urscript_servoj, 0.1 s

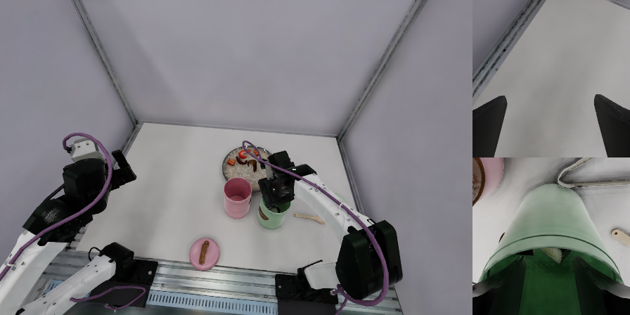R joints 24 81 60 -50 1 -1, 254 -191 121, 30 13 -95, 41 -91 0, 49. L joints -19 36 52 -41 -42 -22, 226 337 297, 85 41 -32, 45 -89 7, 89. Camera -113 -68 834, 62 4 -78, 9 -100 2
servoj([0.4188, 1.4098, 1.0504, -0.8647, 0.0164, -0.0178]) # right
rq_move(115) # right
servoj([-0.3385, 0.6235, 0.9098, -0.7225, -0.7257, -0.3824]) # left
rq_move(0) # left

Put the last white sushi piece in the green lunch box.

servoj([0.4191, 1.4065, 1.0612, -0.8725, 0.0177, -0.0260]) # right
rq_move(94) # right
